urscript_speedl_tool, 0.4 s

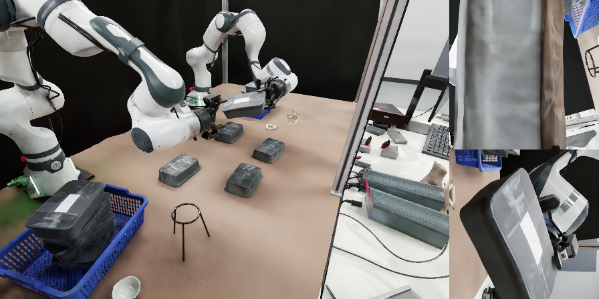R -2 321 795, 58 11 80, 8 -99 8, 88. L 152 319 951, -56 -1 -83, 21 96 -16, 57. Camera 630, 0 51 86, 100 0 0

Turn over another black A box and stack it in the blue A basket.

speedl(in_tool([-0.020, 0.013, 0.104, -0.23, 0.18, -0.01]), a=5) # right
rq_move(0) # right
speedl(in_tool([-0.016, 0.022, -0.009, 0.15, 0.12, -0.48]), a=5) # left
rq_move(202) # left
